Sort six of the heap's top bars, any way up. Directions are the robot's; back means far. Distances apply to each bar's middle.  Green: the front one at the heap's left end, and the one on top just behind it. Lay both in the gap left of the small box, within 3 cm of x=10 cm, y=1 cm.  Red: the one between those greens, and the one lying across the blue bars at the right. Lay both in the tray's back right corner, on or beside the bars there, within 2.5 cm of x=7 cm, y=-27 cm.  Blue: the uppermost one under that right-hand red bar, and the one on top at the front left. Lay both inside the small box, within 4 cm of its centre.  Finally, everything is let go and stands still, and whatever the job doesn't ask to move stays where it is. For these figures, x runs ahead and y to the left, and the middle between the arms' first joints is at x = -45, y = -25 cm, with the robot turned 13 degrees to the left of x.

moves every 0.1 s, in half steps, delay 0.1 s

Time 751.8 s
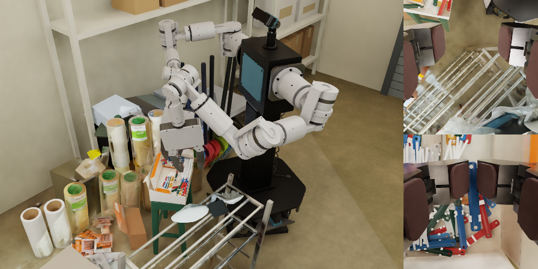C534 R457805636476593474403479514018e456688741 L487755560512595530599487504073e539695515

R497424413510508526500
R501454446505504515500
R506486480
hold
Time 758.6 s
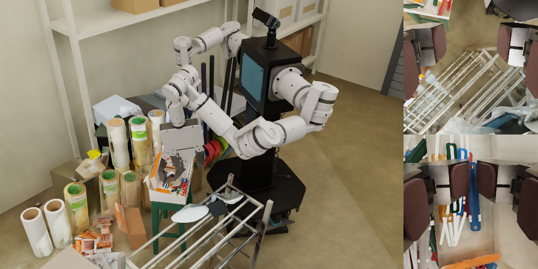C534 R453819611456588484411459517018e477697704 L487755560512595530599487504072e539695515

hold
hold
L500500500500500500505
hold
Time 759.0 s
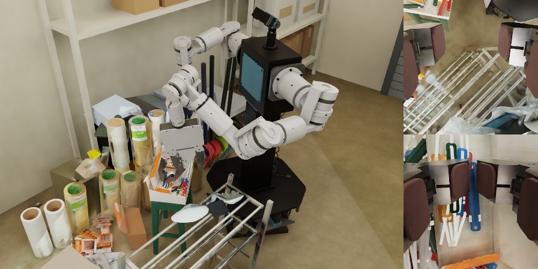C534 R453819611456588484411459517018e477697704 L487755560512595530599487504073e539695515

hold
hold
R500498500500500500512
R500496500500500500512
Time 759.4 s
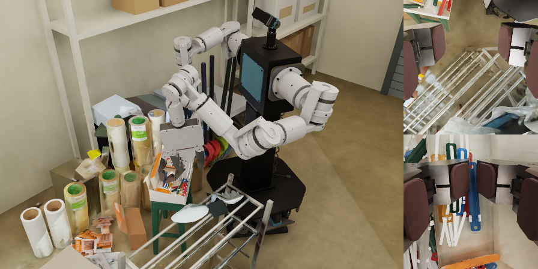C534 R452819611456588484411459517021e476697704 L487755560512595530599487504071e539695515

R511462508499500494500
R524430518497500488500e466478536
R523416529497504484500e458476551
R523422540497506479507
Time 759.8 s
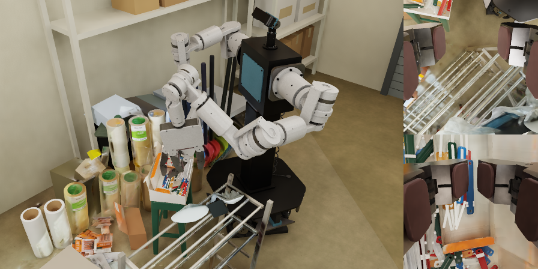C534 R456810614461591483408464517026e472693708 L487755560512595530599487504070e539695515

R522426547499506478500
R521432554500508476500
R511460532500504487506
R498488510
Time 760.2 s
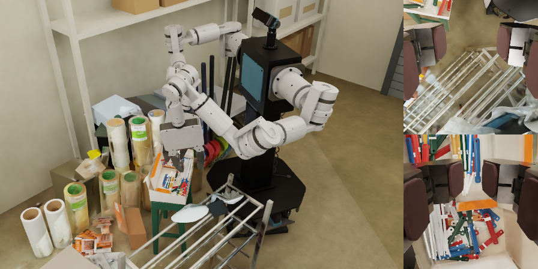C534 R461796623475595484405479522031e465688719 L487755560512595530599487504070e539695515

hold
R500500500500500500505
hold
hold
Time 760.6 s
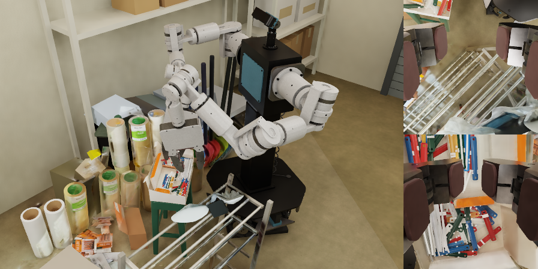C534 R461795624475596484405479522027e464687720 L487755560512595530599487504070e539695515

R500500500500500500505
hold
hold
hold
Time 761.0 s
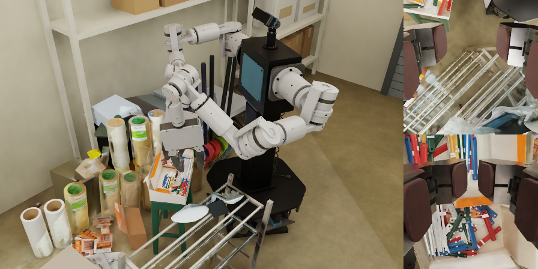C534 R461795624475596484405479522026e464687720 L487755560512595530599487504071e539695515

hold
hold
hold
hold
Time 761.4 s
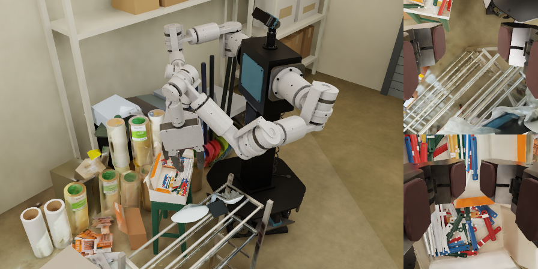C534 R461795624475596484405479522029e464687720 L487755560512595530599487504073e539695515

hold
hold
R500500500500500500505
hold
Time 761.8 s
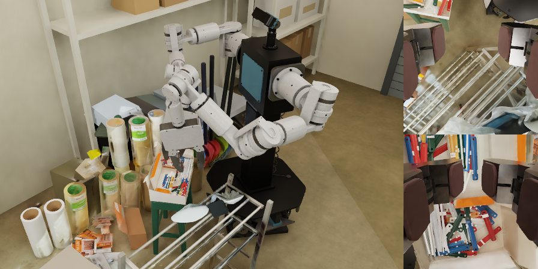C534 R461795624475596484405479522029e464687720 L487755560512595530599487504072e539695515

hold
R500500500500500500506
hold
hold
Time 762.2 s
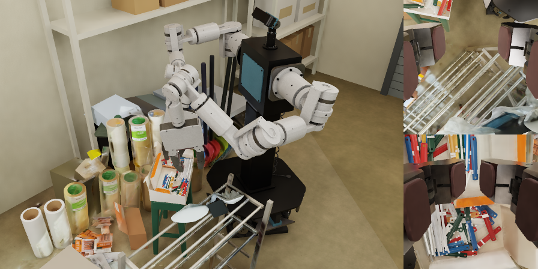C534 R461795624475596484405479522025e464687720 L487755560512595530599487504071e539695515

R500500500500500500506
hold
hold
R500500500500500500507
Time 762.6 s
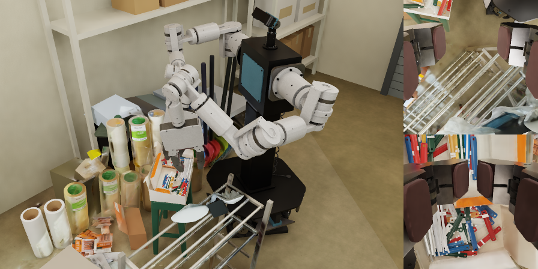C534 R461795624475596484405479522026e464687720 L487755560512595530599487504070e539695515

hold
hold
R500500500500500500507
hold
